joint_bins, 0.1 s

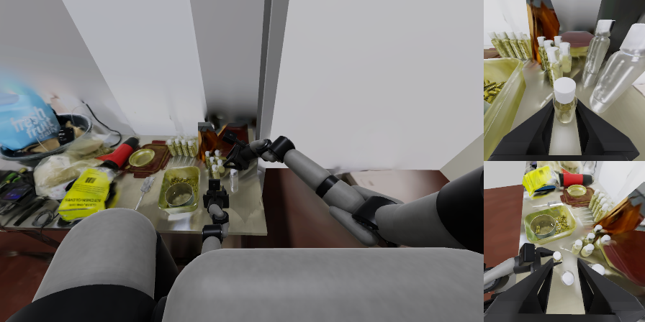R joints -19 10 -36 -90 -7 32 -49, 554 114 190, 17 76 -62, 97 -23 0, 40. L joints 26 -4 2 -90 -12 -7 -5, 535 160 40, 96 -1 -29, -1 -100 0, 33. Torso joints 720. Base. Camera 64 58 706, 69 0 -72, 0 -100 0

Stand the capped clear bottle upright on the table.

128 128 128 128 128 128 128 119 128 127 128 128 128 128 129 135 128 128 128 128
